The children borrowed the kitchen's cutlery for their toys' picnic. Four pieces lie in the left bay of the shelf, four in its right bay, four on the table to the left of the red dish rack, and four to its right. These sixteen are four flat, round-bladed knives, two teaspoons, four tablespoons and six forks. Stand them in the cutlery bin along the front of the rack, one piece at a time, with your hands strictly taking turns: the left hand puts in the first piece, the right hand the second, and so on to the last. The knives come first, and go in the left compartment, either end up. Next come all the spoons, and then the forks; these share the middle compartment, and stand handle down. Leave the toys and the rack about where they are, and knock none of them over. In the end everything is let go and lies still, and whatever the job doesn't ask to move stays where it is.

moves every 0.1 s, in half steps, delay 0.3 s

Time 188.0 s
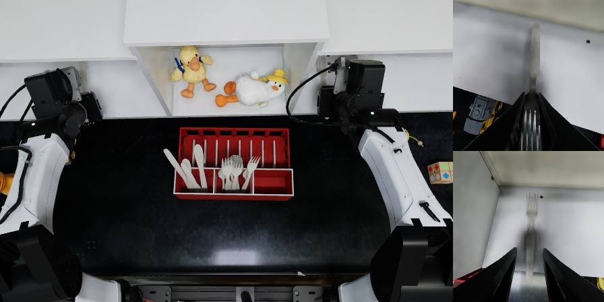C575 R558680339497578563600500506037 L406680334483578561596500527019

hold
hold
hold
hold
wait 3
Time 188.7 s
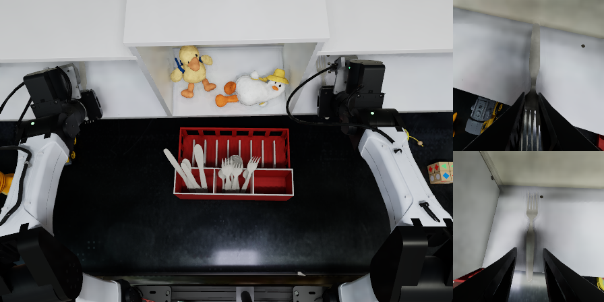C575 R558680339497578563600500506037 L406680334483577561596500527019

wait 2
L518492471493510507500
L536482440486520517500
L568458404471540536500
L587446380459558552500
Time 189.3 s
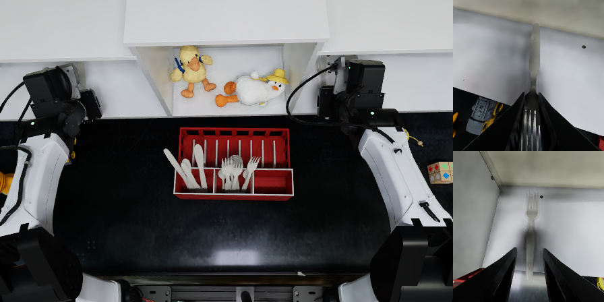C575 R558680339497578563600500506037 L406680334482577561596501527019

L592440384452576566500
L585436394450588573500
L581422410453598575500
L582408420460604572500
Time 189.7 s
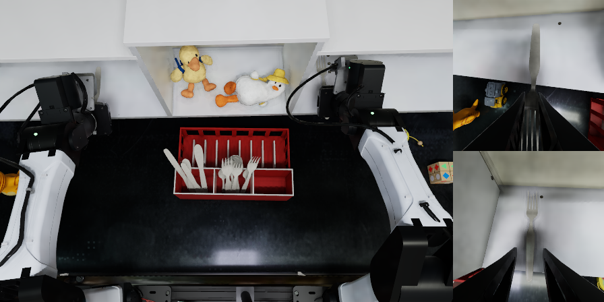C575 R558680339497578563600500506037 L422669317482584551598522499019

L591400434474608562500
L602400444481610552500
L614404450491610542500
L623410456496610534500
